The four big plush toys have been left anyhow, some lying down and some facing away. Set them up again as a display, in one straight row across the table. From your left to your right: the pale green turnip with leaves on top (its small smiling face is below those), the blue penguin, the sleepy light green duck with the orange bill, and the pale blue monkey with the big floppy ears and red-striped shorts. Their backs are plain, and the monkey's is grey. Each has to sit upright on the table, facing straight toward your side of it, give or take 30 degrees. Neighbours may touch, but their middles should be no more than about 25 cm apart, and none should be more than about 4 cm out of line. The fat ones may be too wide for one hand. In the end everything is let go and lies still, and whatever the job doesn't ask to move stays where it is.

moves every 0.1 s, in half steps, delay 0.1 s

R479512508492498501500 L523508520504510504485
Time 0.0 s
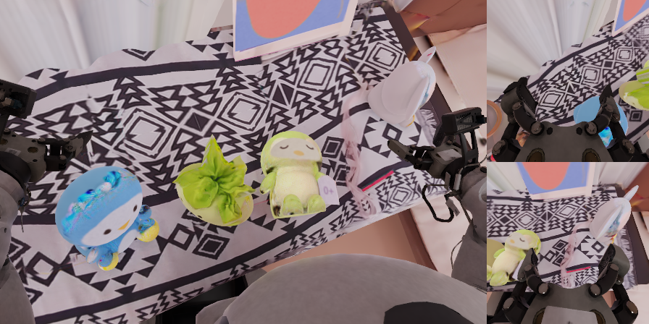C569 R632657316473556578595502531121e630649195 L463655307521558579597495477121e477644186

R459522517484494501500 L543518538507522509485
R452518522486492501500 L549518540505524508490
R454516522486492501500 L549518540505522508500
R452518520482492501500 L555516544509526509500
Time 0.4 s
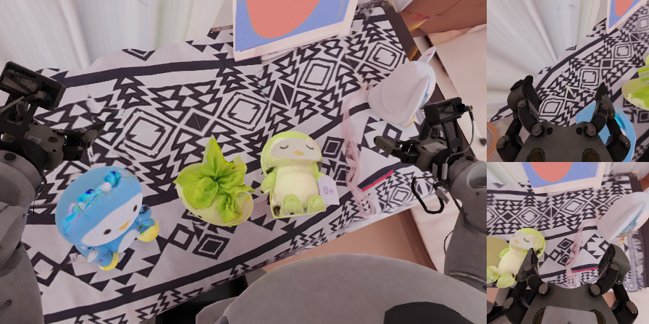C569 R625662318470564571594507533121e632650201 L471658313528556578593502465106e475645190

R460512519484494499500e549496542 L545516536508522507500
R463510517484494499500e561488545 L545516534509524507500e464496523
R463514513478492494500 L555516538511528509500e450492526
R473508512486494497500 L540516525506522506500
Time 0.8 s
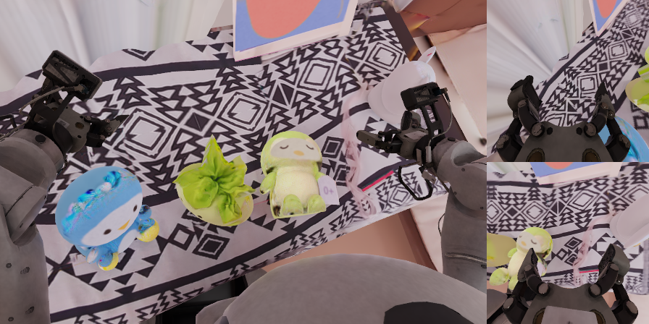C569 R617666321468574560593512535121e640650211 L481661321539552576585510449106e471645196

R471502512486496497500e546484552 L544514526508524505500
R467510507476496494500e557476569 L554514532513530507500
R469506508475492490500 L560514533515534507500e441482541
R471500510475494492500 L558514531515534507500e428474543
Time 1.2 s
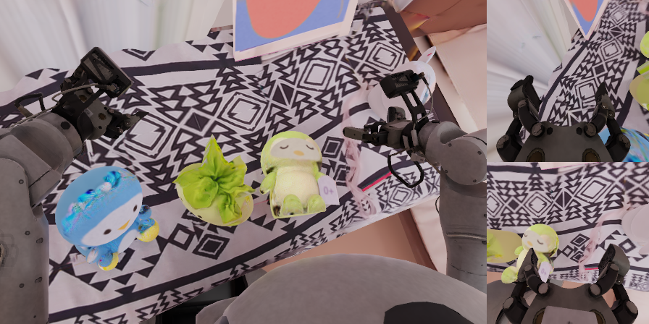C569 R610668322469583547592515536121e648647223 L491663327551548571573519435106e465645203

R473496508477496492500e591424591 L552520522515534509500
R488498505477496488500 L555514518516534505500
R492498503475498486500 L549512516518532503500e454474551
R488494503475498488500e547408590 L547510516520532504500e448466552
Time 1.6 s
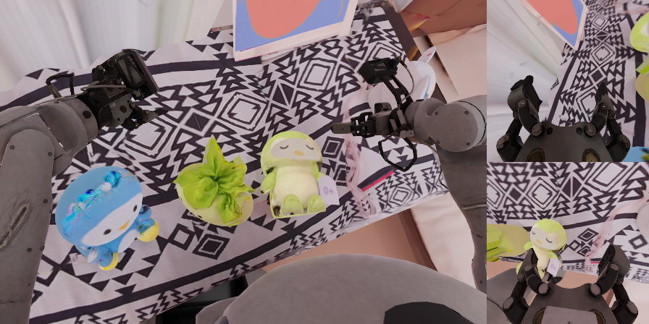C569 R604669322470590531592519535121e660636238 L501666331564543564556530423106e456642210

R492490501477498488500 L544514507517532507500
R496488502477500486500 L544508507520530504500
R492486499477500488500e508414575 L540506505522530502500
R494484500479500488500 L538508501520530504500e482476553
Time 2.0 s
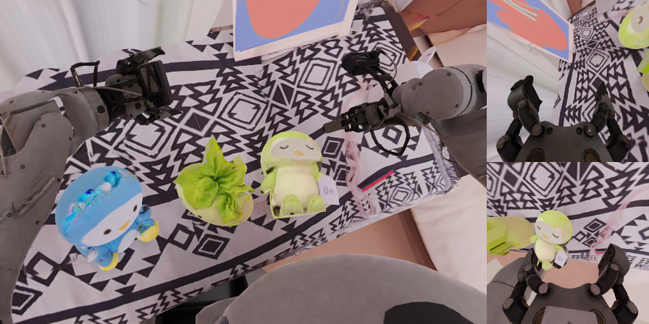C569 R599669320476597509593520532121e666618257 L512667333578534552535545418106e449636222

R496482500479500488500 L534508499522530504500e484478551
R490484495477500488500e483420563 L532508497524530504500
R490482495477502488500 L531508494522528502500
R492480495477502488500 L531504492524526500500
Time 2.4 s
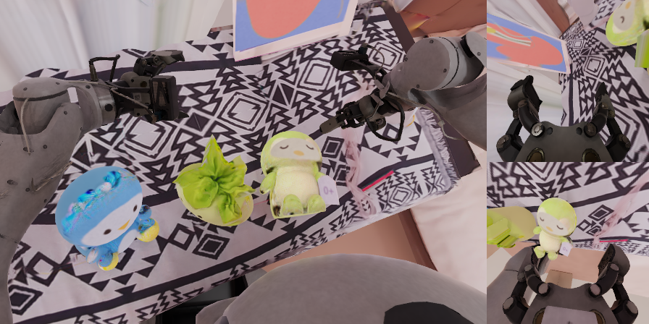C569 R597667317483598490594519527121e664603270 L520668333588527539516560421106e447633232

R489480489477500488500 L529506490526526500500
R489482489479500486500 L529508488524526502500
R489482485479502486500 L527508488526526502500
R489482483477502486500 L525506488528526500500
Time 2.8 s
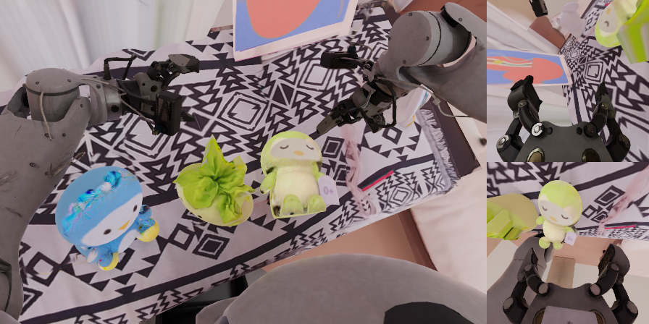C569 R594663313490596472596517523121e657589279 L525669330594522526501574433106e450632239

R489482481477502486500 L521510486526524502500
R490484479479502486500 L521510484526524502500
R486490471479502484500 L519510483528524502500
R485494465479502482500e432446525 L517510483528522502500
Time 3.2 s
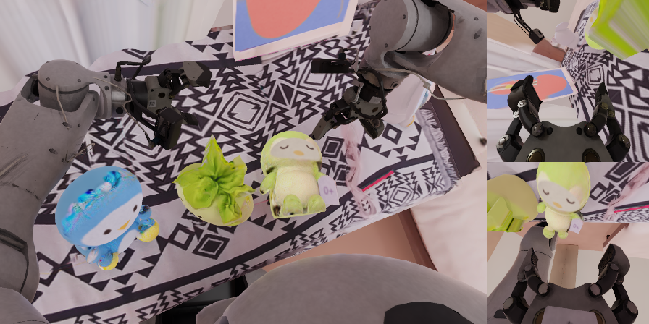C569 R591661307497589455598512518121e647578286 L530671327598519512490587451106e453632246

R478504454483502481500 L515512483528520502500
R476514448488502479500 L516514481528520502500
R481512460491500489500 L511510489516512501500
R483522463499498492500e471488508 L509508491516510503500
